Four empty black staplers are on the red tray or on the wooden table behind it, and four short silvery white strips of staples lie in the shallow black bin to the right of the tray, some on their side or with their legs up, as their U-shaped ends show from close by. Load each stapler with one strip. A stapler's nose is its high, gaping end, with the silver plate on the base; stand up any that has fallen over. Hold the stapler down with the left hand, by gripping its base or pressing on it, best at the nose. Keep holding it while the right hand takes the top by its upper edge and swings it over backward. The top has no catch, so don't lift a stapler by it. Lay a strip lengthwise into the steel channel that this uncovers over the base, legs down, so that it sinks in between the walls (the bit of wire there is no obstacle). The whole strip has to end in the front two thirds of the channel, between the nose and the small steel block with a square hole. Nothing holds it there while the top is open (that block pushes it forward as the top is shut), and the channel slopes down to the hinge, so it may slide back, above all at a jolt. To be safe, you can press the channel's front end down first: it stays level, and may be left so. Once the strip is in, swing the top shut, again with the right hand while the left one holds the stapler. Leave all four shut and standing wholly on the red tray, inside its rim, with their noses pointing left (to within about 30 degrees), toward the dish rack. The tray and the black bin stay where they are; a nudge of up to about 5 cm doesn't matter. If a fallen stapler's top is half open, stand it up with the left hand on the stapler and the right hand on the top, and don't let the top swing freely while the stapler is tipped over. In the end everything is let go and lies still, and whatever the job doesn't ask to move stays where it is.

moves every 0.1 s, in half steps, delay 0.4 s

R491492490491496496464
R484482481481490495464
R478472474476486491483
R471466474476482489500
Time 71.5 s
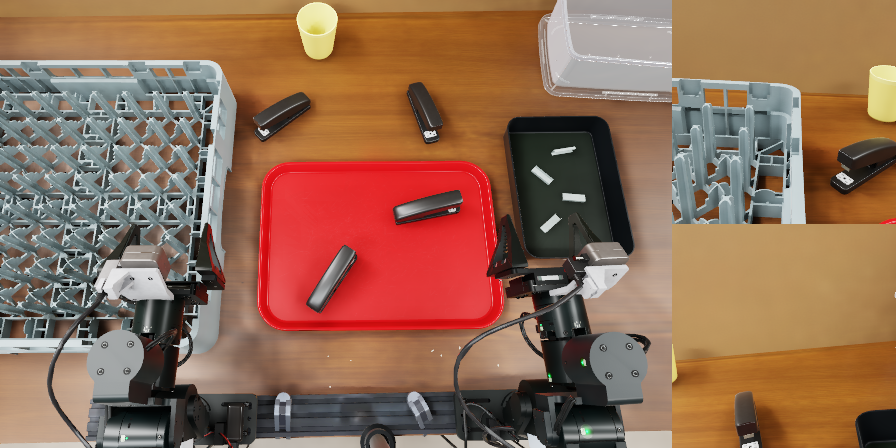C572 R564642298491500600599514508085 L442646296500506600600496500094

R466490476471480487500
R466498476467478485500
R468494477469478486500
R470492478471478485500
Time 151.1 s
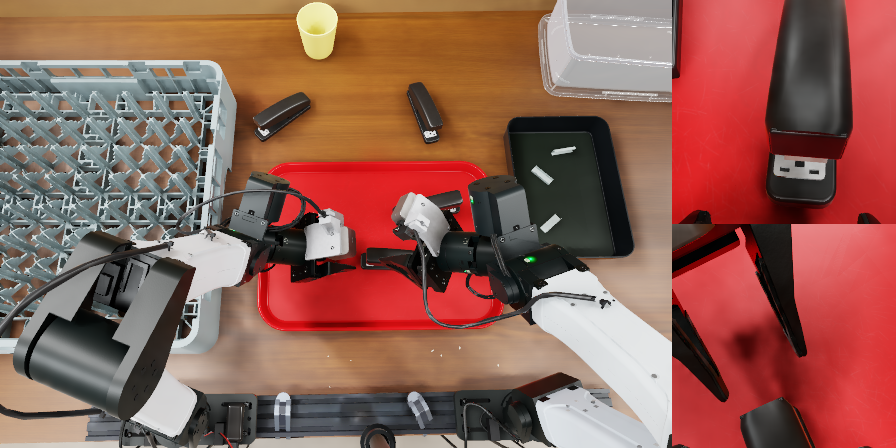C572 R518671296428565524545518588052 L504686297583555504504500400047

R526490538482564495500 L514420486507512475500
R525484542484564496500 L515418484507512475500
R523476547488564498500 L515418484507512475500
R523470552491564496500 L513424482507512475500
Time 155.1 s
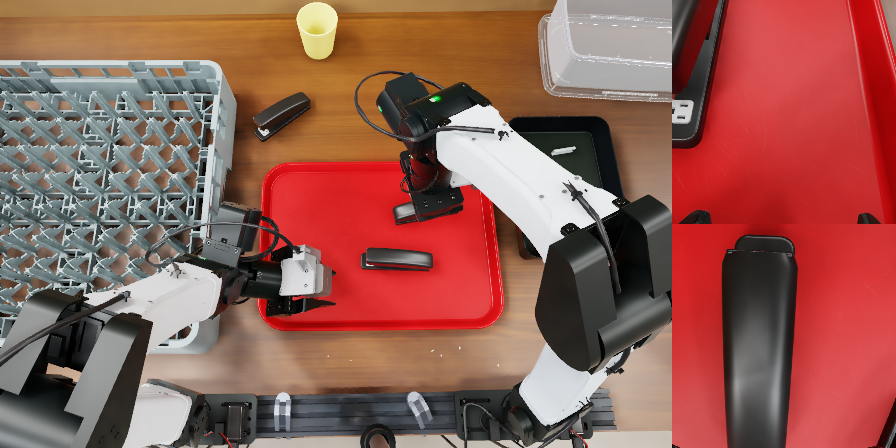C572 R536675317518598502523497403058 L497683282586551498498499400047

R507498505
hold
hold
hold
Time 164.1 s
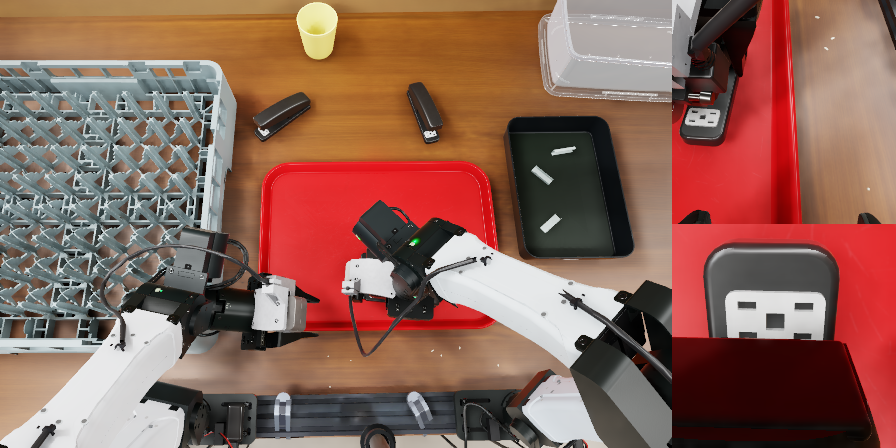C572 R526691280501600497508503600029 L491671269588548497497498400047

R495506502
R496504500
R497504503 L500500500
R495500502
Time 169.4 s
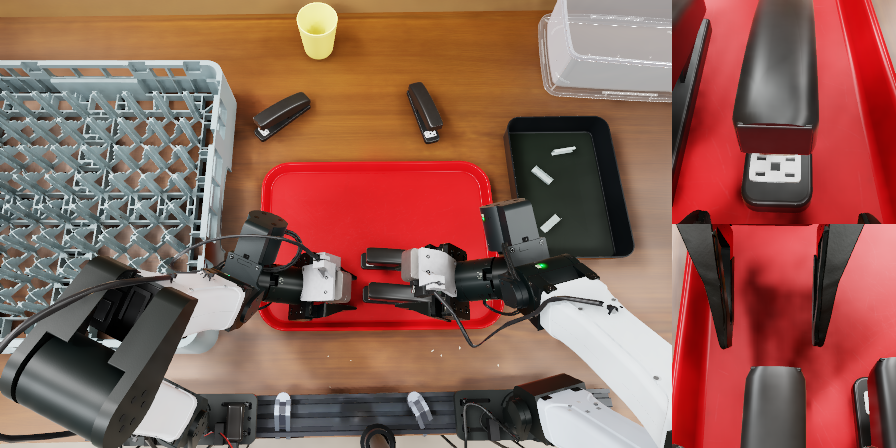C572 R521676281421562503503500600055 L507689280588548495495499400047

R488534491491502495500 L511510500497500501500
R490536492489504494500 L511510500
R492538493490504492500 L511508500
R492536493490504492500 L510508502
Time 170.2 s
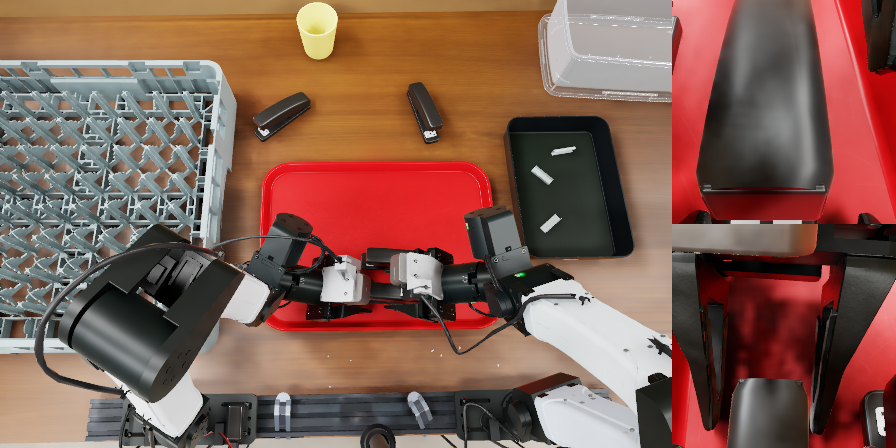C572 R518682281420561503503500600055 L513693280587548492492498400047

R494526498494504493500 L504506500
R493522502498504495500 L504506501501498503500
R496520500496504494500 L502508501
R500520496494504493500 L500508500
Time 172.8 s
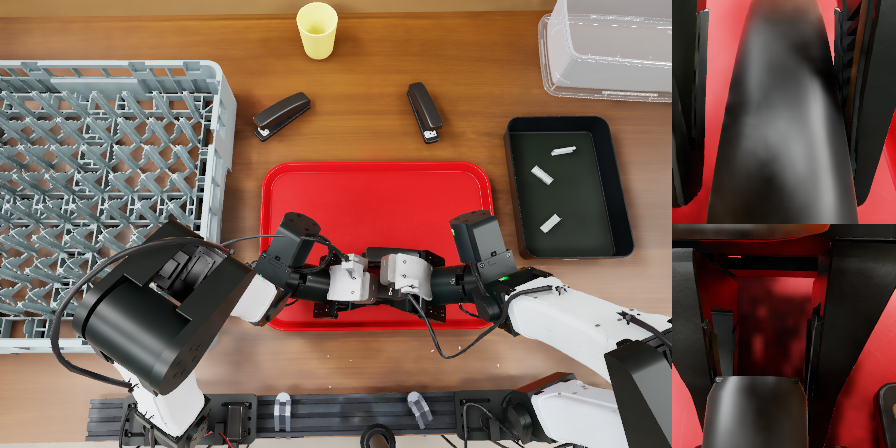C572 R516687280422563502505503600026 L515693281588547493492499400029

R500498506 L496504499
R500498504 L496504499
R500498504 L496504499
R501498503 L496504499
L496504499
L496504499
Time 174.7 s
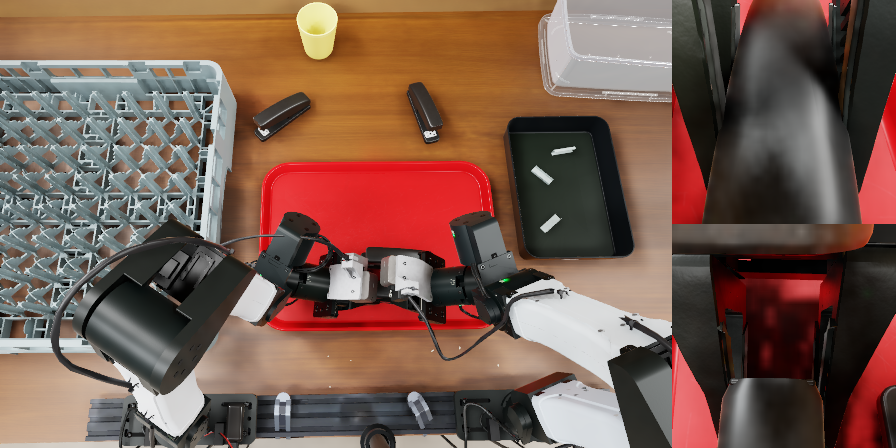C572 R517686281423564504506501600027 L515693281588547493492500400029

R516446502499496502500 L497504497
R520448503500496500500 L497504497
R526450505502496501500 L496504499
R531452508503496499500 L496506499
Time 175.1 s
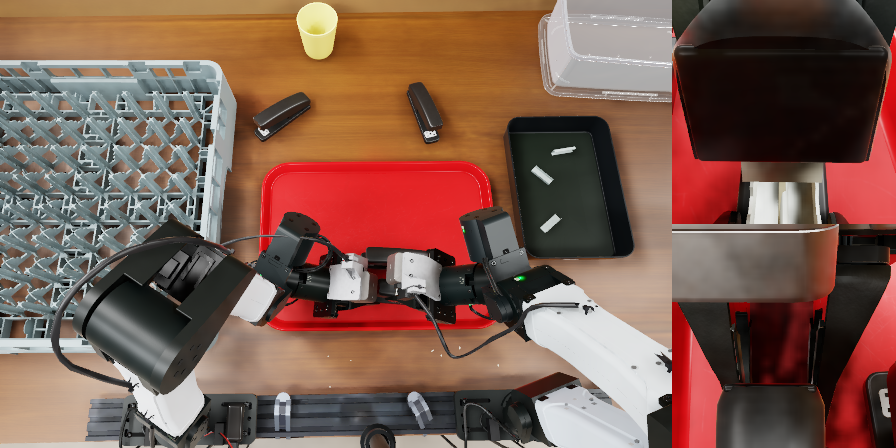C572 R520680280426567504507502600027 L515693281588547493492500400029

R537458510503498499500 L497504501
R539462510503498499500 L497506501
R541468511505498498500 L497504503
R543472512505498498500 L497504503
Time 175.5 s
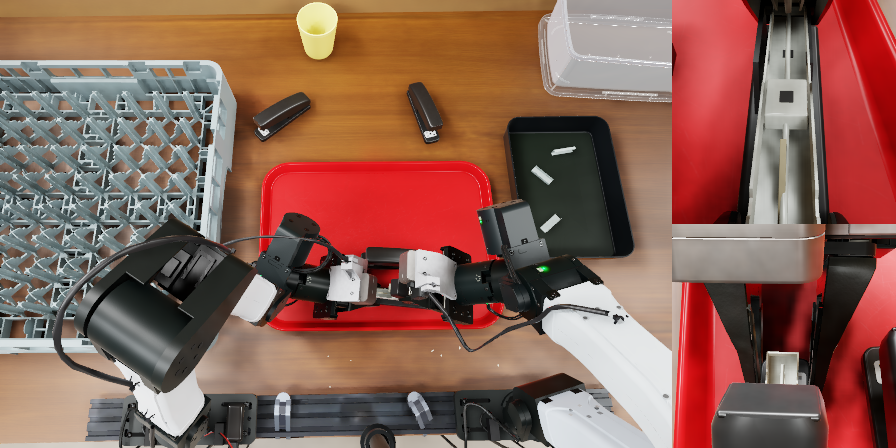C572 R525674279429570502506503600027 L516693280588546492490500400029

R545478511504498495500 L497504503
R547480511504498495500 L497504503
R547486511504498495500 L499504502
R546490513506496496500 L497504501
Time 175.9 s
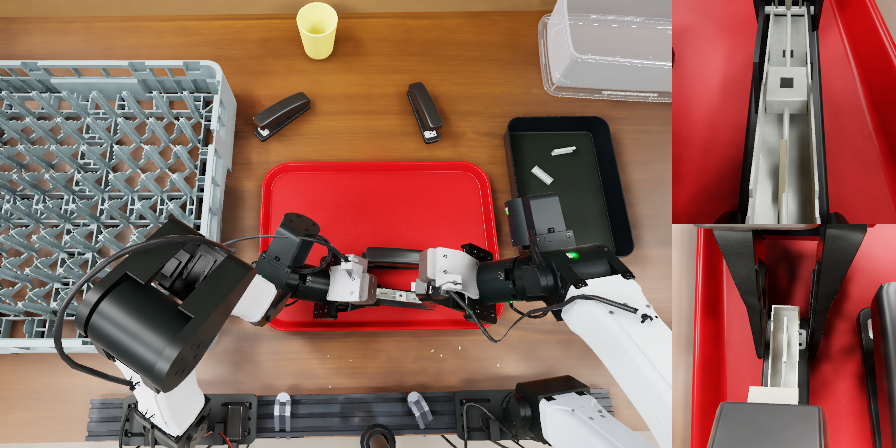C572 R533671278432573501506504600027 L516693280589546491491499400029

R544498513506496496500 L497504501
R547506511504496495500 L497506503
R545512511503496493500 L497504503
R545518511504496491500 L497504501
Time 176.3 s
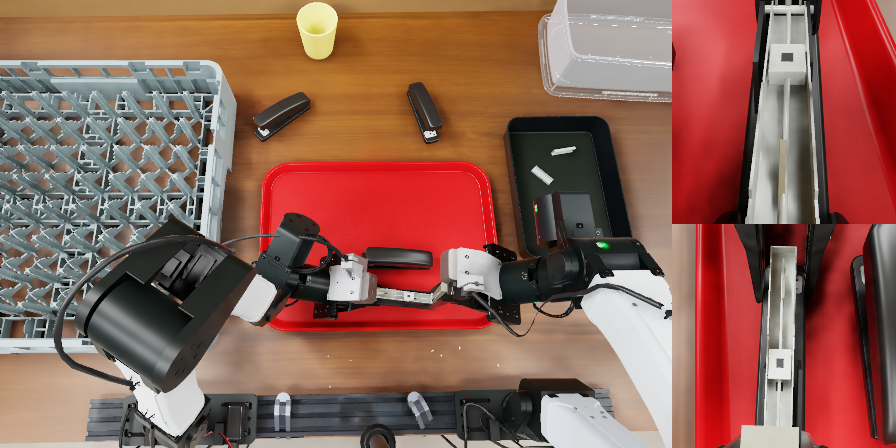C572 R541671278436576502507503600027 L516692280589546491492498400029

R544526508502496488500 L497504501506500502490
R545532506502496488500 L497504501506500502490
R540540502501496492500 L496504499
R537546499500496496500 L497504497
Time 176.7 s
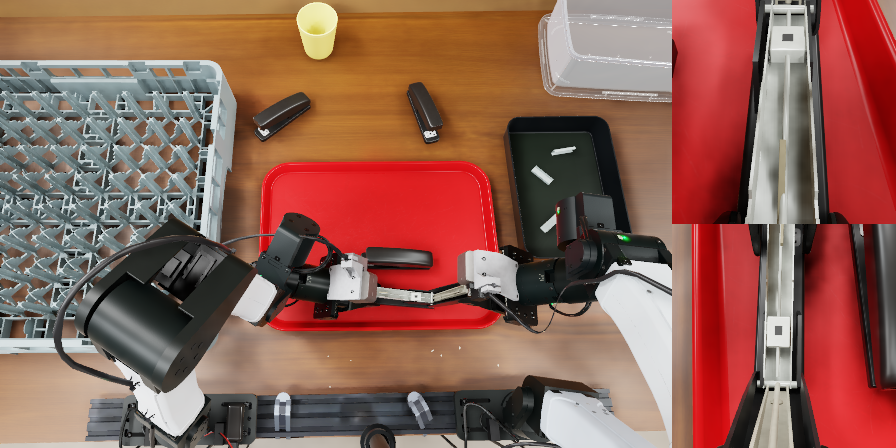C572 R547674278438578502507503600026 L516692281589546492492498400029

R527538497 L498502495
R521536495 L497502492
R519536494 L497502492
R517538494 L497502492
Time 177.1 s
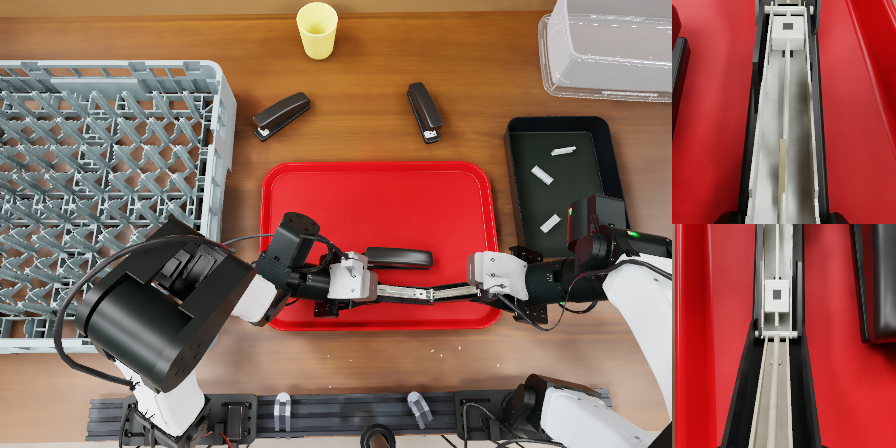C572 R552678279440580503506501600027 L516693282588547494494499400029

R513528494 L497502492
R509524493 L497502490
R507524494 L497502490
R507526494 L497502490
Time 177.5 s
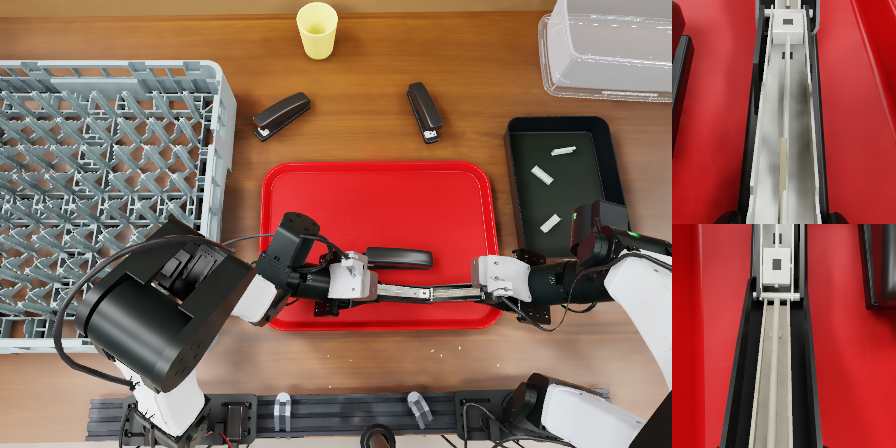C572 R555682279441581503505501600026 L516693282588547494494499400029

R507526494 L497502492
R505526493 L497502492
R503520493 L497502492
R502514494495500502519 L497502490
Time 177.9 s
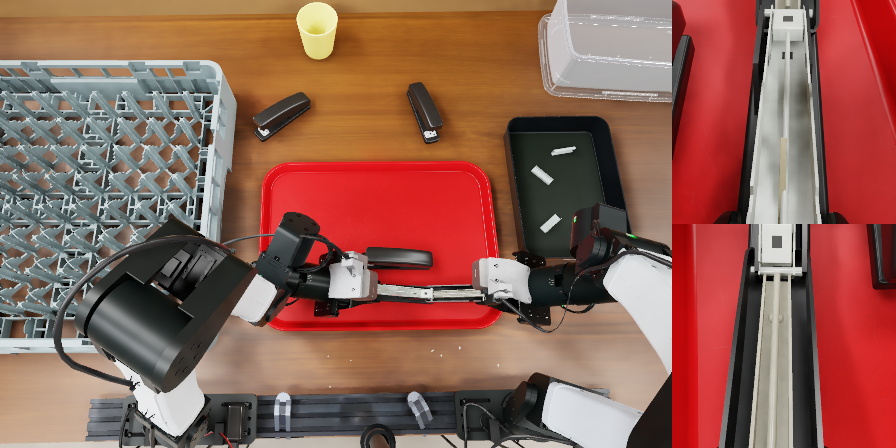C572 R556685279442581502505501600026 L516693282588547495494499400029

R500510494497500503519 L497502490
R498508489492500503509 L497502490
R494506483491500507500 L497502490
R492504482491500507500 L497502490
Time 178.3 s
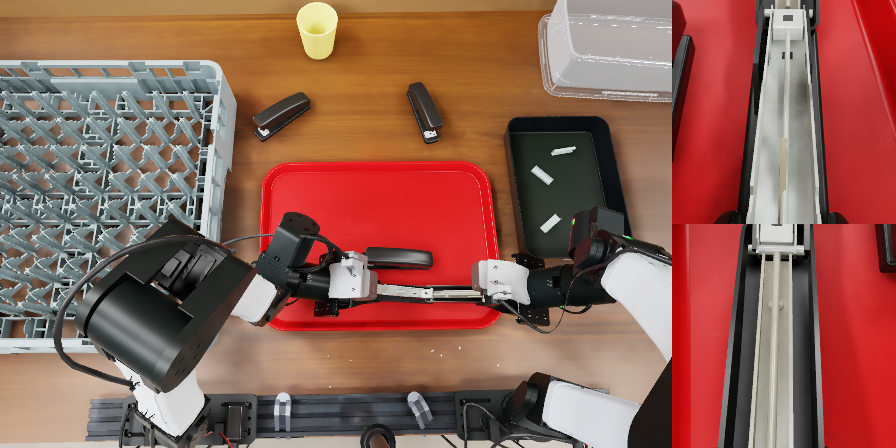C572 R557688280443582504505499600035 L516693282588547495494499400029

R493504485493500508500 L497502490
R492502486493500506500 L497502492
R493500491496500505500 L497502492
R491498495 L497502492
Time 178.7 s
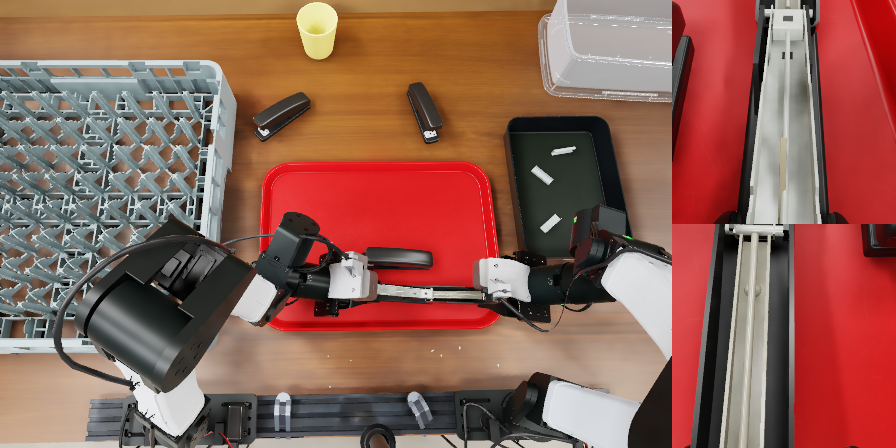C572 R558688281444583504505498600045 L516693282588547495494500400029

R493500495 L497502490
R495500496 L497502490
R497500497 L497502490
L497502492
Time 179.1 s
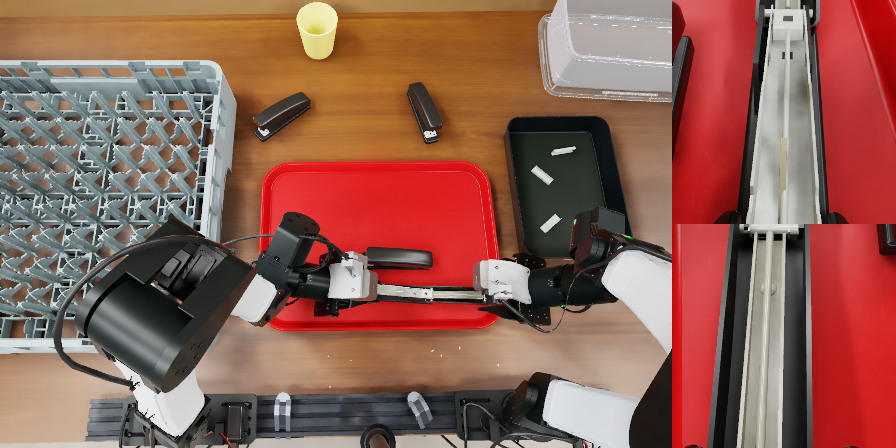C572 R557689280443582503505500600045 L516693282588547494494500400029

L497502492
L497502490
L497502490
L497502490
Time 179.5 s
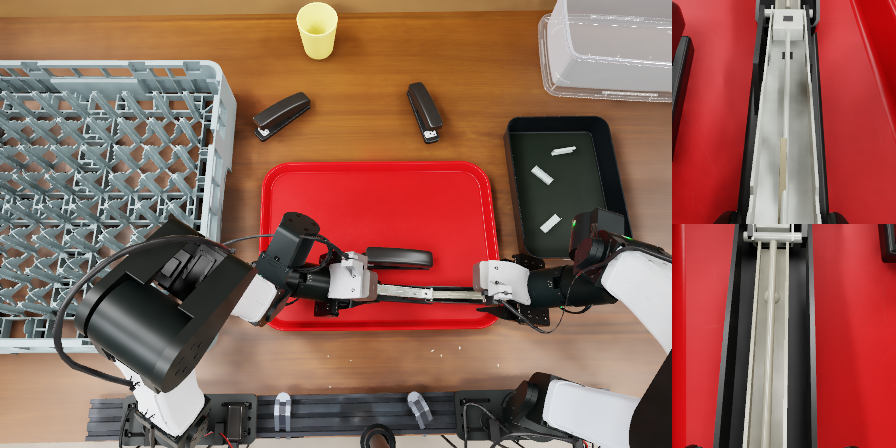C572 R557688279442581502505501600045 L516693282588547494494500400029

L497502492
L497502492
R502466507505500498500 L497502490
R504430517512500496500 L497502490
R512400519508514490500 L497502490
R519386518501528485500 L497502492
R538398536492540482500 L498502493
R559412559490546477500 L498502495
R571444578488546476500 L498502495
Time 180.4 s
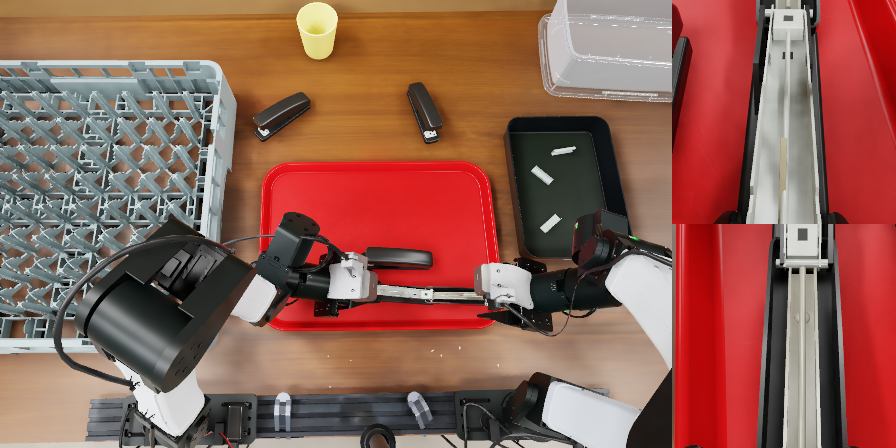C572 R556680277441581501506503600045 L516693282588546494493500400029

R570470580487542478500 L498502493
R566486579486538480500 L498502493
R567490583489538479512 L498502493
R568492586491538478512 L498502493
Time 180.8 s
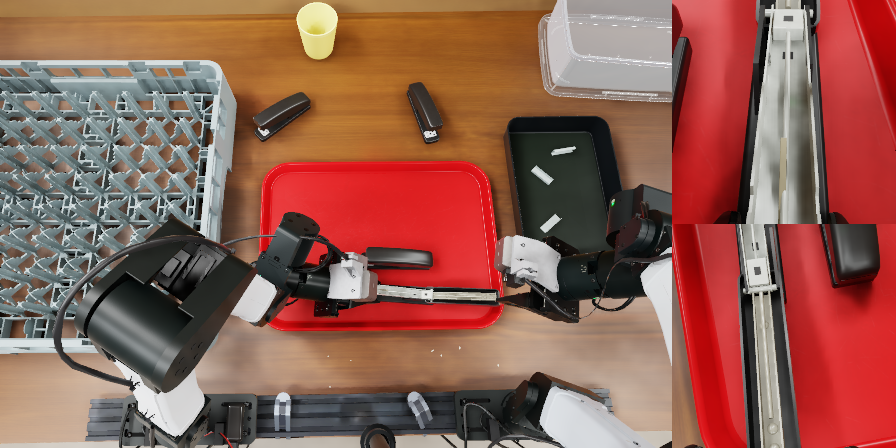C572 R561665283447585507525507597045 L516693282588546494493500400029

R569494584493536478506 L497502492
R567494583493536480500 L498502495
R568492586493538478500 L498502495
R568492586493538478500 L498502495
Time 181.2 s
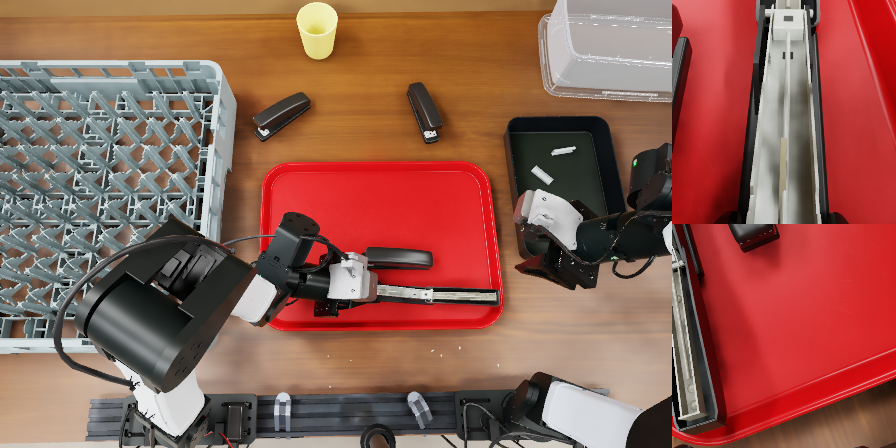C572 R569665295454589508541513590056 L516693282588547494493500400029

R570492586493538478500 L498502493
R570492586493538478500 L498502493
R568492586495538479500 L497502492
R566494585493538478500 L497502492
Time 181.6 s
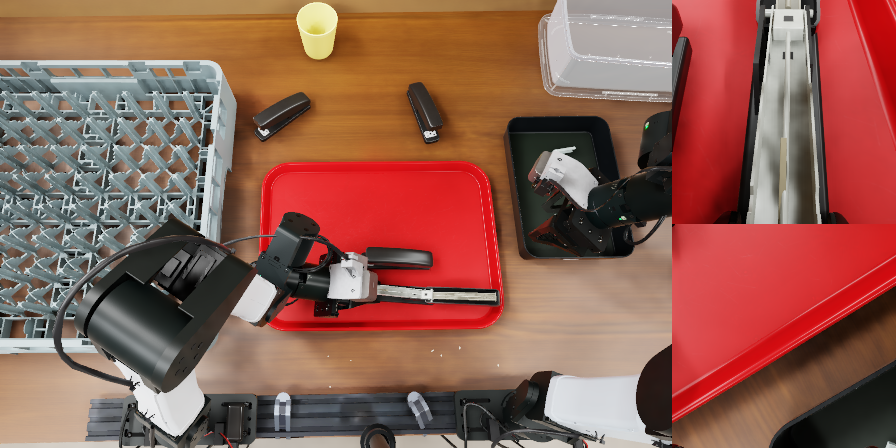C572 R577665307462592509556515582056 L516693282588547494493500400029

R566496585493538478500 L498502493
R563498577493536480500 L498502495
R562502575491536479500 L498502495
R560506578491538479500 L498502495
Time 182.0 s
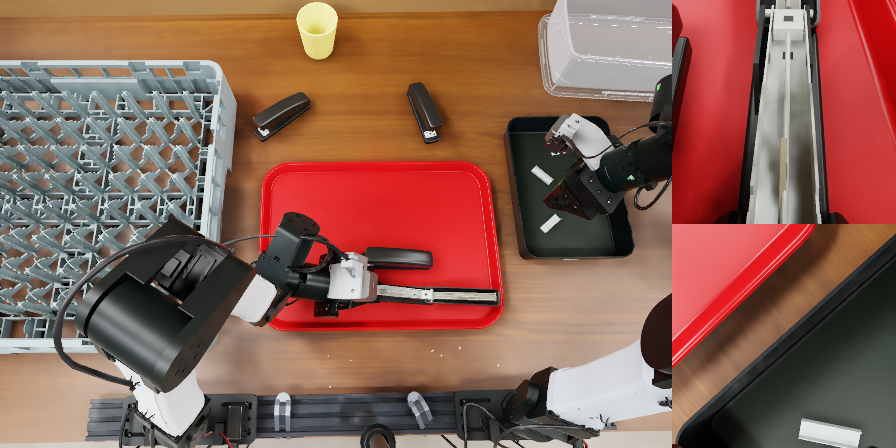C572 R585665320470595511569514571056 L516693282588547494493500400029

R555508570493534480500 L498502493
R550520566489534479500 L498502493
R545530568487536478500 L498502493
R537528561490530481500 L498502493
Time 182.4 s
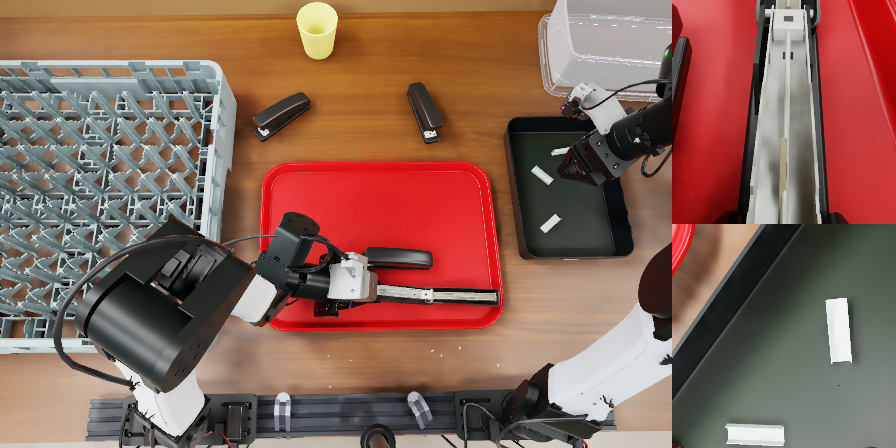C572 R594667332478597509581513557056 L516693282588546494493500400029

R530540550490532481500 L496502494
R530540546491532479500 L498502495
R528540545491532479500 L498502493
R522540532491530479500 L498502493
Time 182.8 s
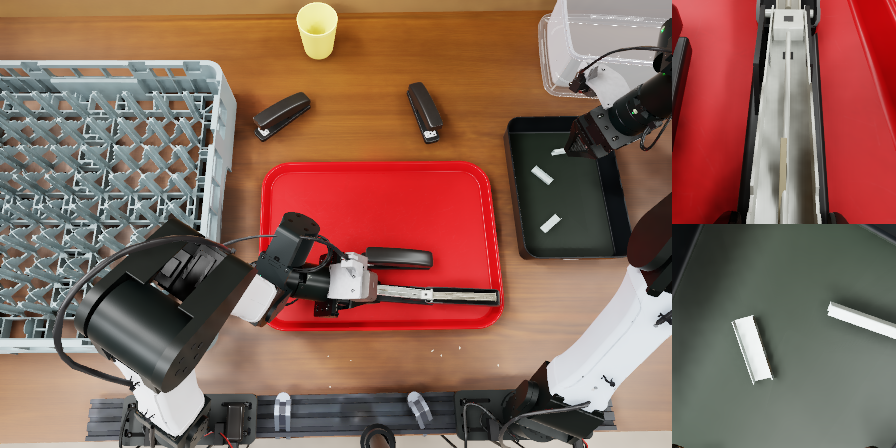C572 R599673341485599504589512543056 L516693282588546494493500400029

R520534520492526482500 L498502493
R518524515494522483500 L498502495
R517518517497518484500 L496502494
R515512516499514485500 L496502494
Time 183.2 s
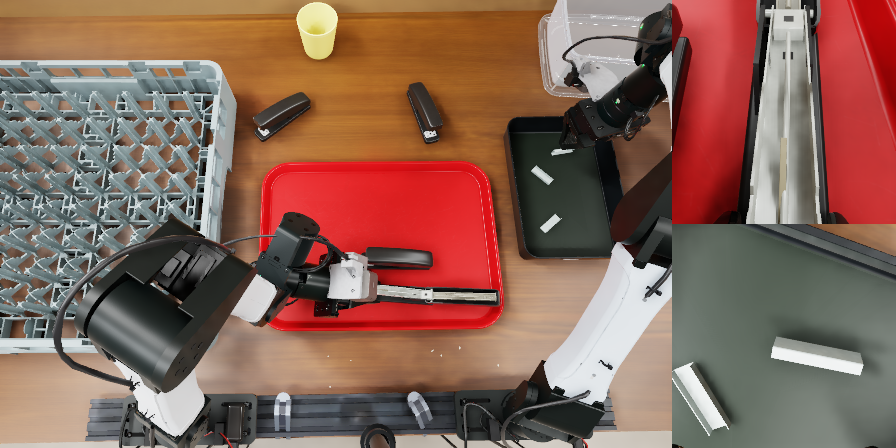C572 R602681345490599498595510529056 L516693282588546494493500400029

R514510520503510486500 L498502493
R513510522505506487500 L498502493
R512510526507502488500 L498502493
R510516523506502489500 L498502493
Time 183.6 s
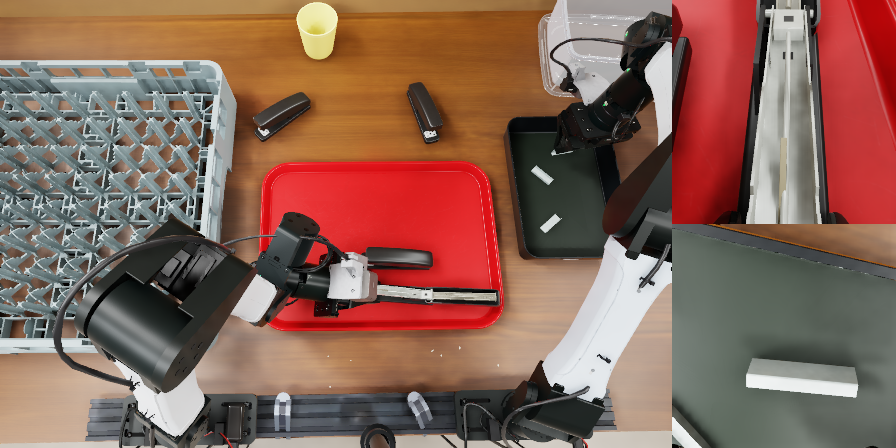C572 R603686345492600494598509520056 L516693282588546494493500400029

R508516518504500491500 L498502493
R507514511501500492500 L497502492
R504512506499500491500 L496502494
R504512506499500491500 L498502495
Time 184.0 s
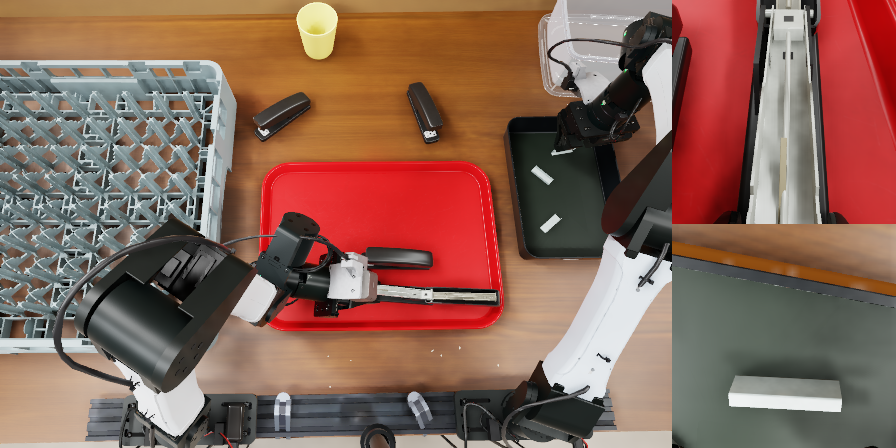C572 R604686348495600498598506518056 L516693282588546494493500400029

R505510504499500491500 L498502493
R505508504499502491500 L498502493
R504508501498502493500 L498502495
R504506501 L498502495
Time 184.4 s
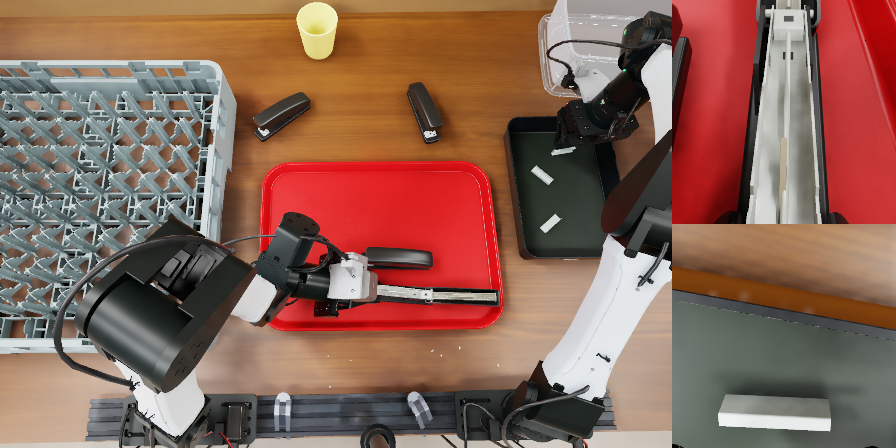C572 R604687348495600498598505518056 L516693282588546494493500400029

R502504501 L498502493
R502502501 L498502493
L498502493
L497502492
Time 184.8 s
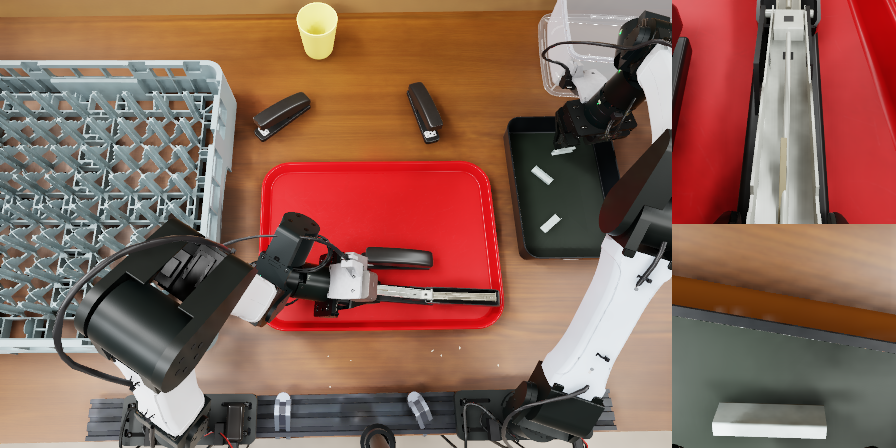C572 R604688349498600498598502518056 L516693282588546494493500400029

L496502494
L498502495
L498502493
R499504497 L498502493
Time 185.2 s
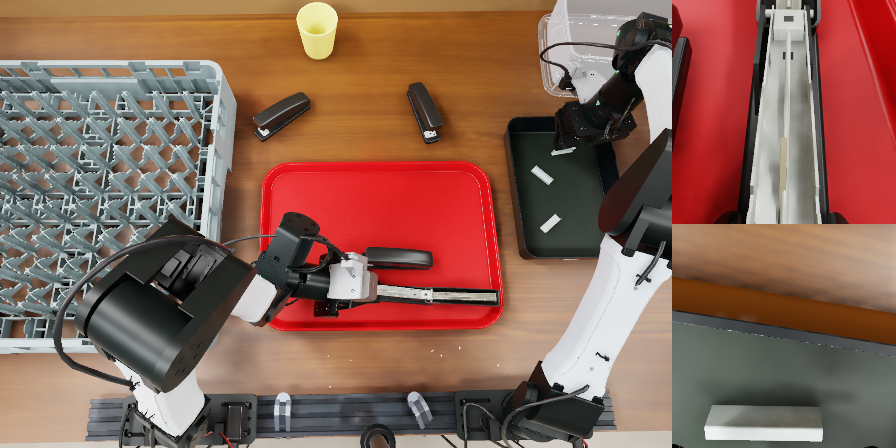C572 R605688349499600498598501517056 L516693282588546494493500400029

R496508494499502502500 L498502495
R495508490 L498502495
R496504494 L498502493
R497502497500504500500 L498502493
R498500499 L498502493
R498502499 L497502492
R498508499 L496502494
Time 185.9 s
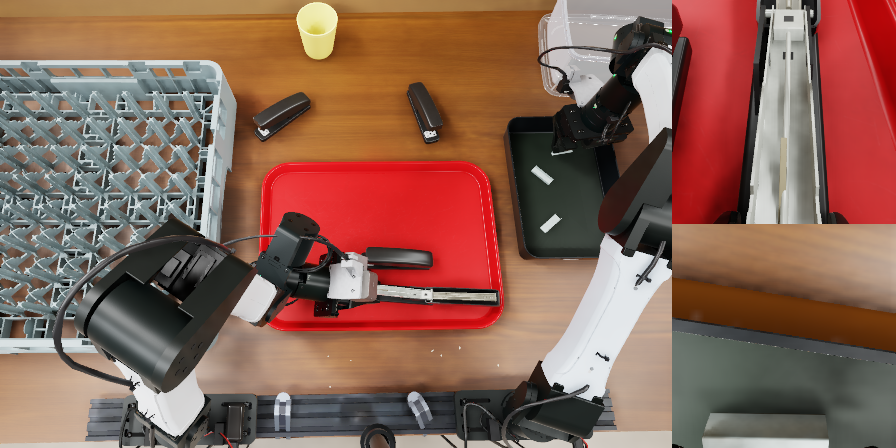C572 R604690348499600497599502517056 L516693282588546494493500400029

R498514499 L498502495
R498516495 L498502493
R497512497 L498502493
R498508495 L498502495
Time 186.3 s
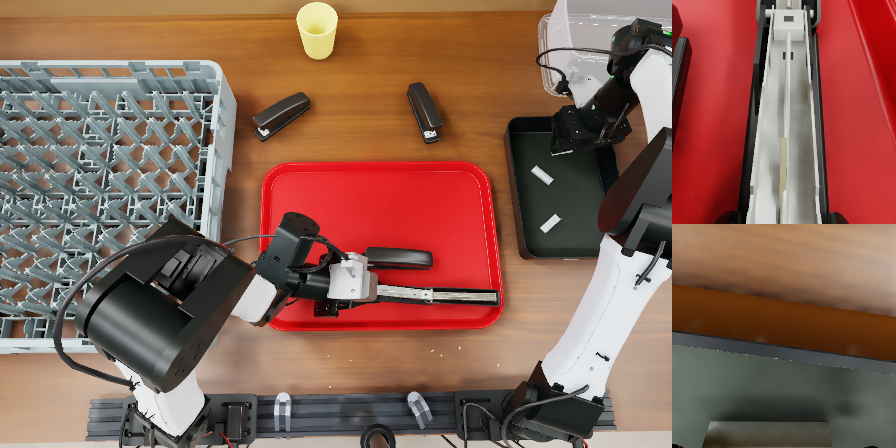C572 R604692348499600498599501515056 L516693282588546494493500400029

R497504497 L498502495
R499502497 L498502493
R499502497 L498502493
R499502497 L497502492
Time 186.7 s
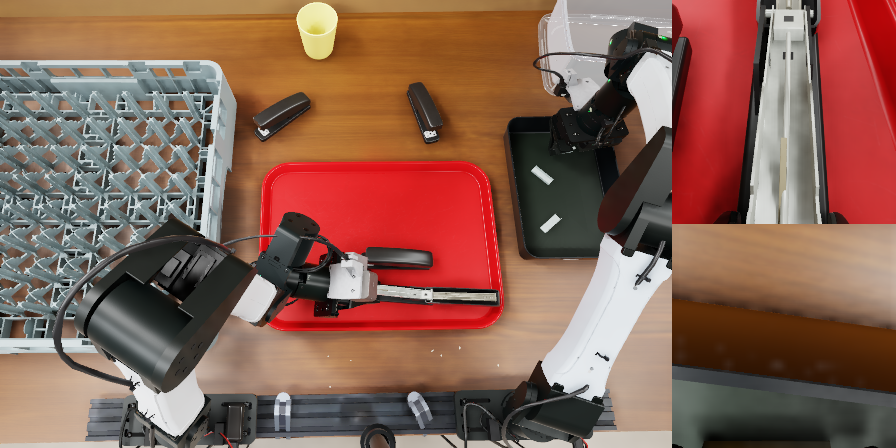C572 R604693348499600498599501515056 L516693282588546494493500400029

R499502497 L497502492
L498502493
L498502495
L498502495
L498502493
L498502493
L498502495
R499504497 L498502495
R501508498 L498502493
R500508500 L498502493
R501506503 L497502492
R501504503 L496502494
R501502503 L498502495
R501502503503500499479 L498502493
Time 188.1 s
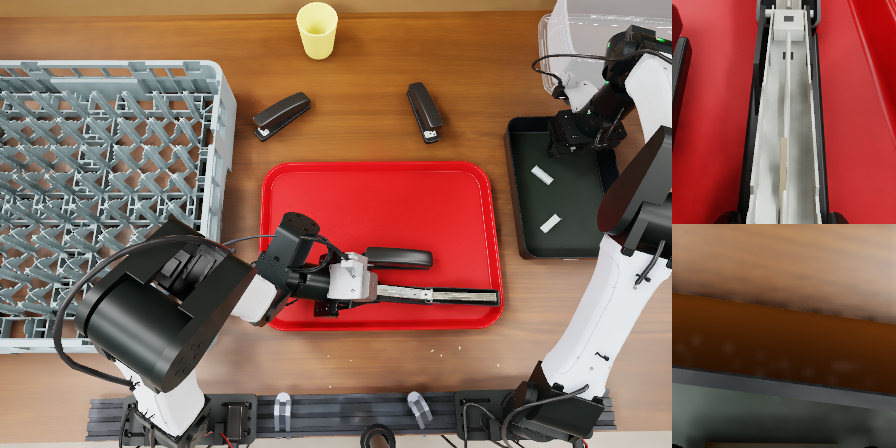C572 R604694347499600496599502515056 L516693282588546494493500400029

R501502503503500499479 L498502493
R497502501501500503489 L498502493
R494502498 L498502495
R494502498 L498502495
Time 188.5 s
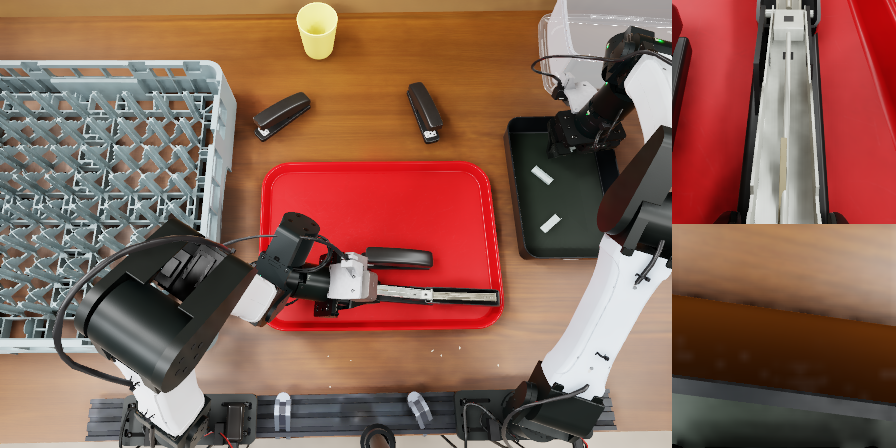C572 R605694348500600497599500515046 L516693282588546494493500400029

R494502498 L498502493
R494486500507502503506 L498502493
R496472500512504502500 L497502492
R496466500523508502500 L496502494
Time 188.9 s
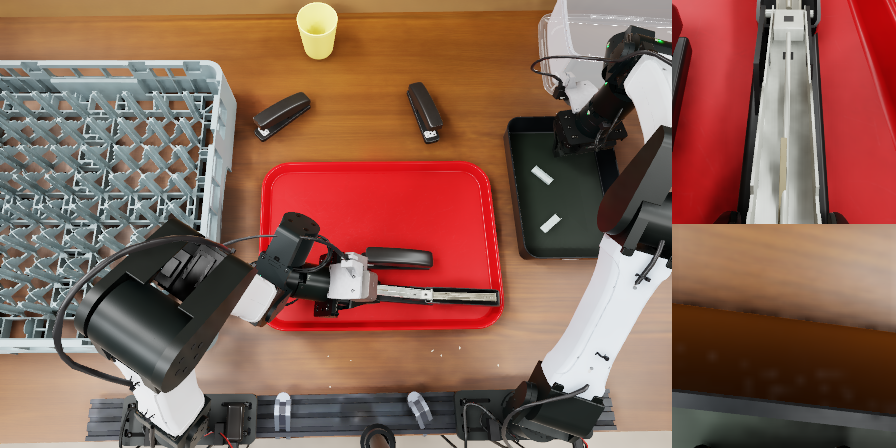C572 R605694348501600497599500515039 L516693282588546494493500400029

R495462502533512504500 L498502495
R497456503544516504500 L498502493
R496450505547518505500 L498502493
R501444503547518505500 L498502493
R505438504548520503500 L498502493
